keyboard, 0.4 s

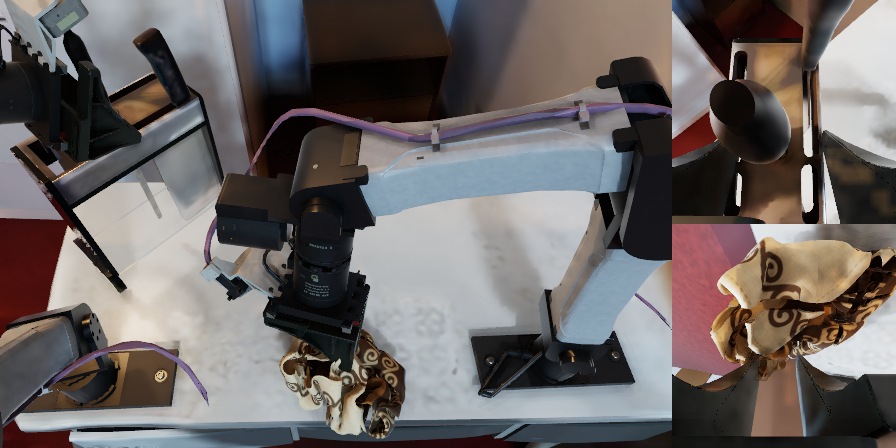R 23 538 191, -6 94 -33, 26 33 91, 31. L -251 392 416, 60 47 65, 74 -2 -67, 72. Camera 653, 2 82 57, 100 -3 0

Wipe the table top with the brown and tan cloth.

R> d11 f7 w16 k1 e5 l3 x31 L> x14
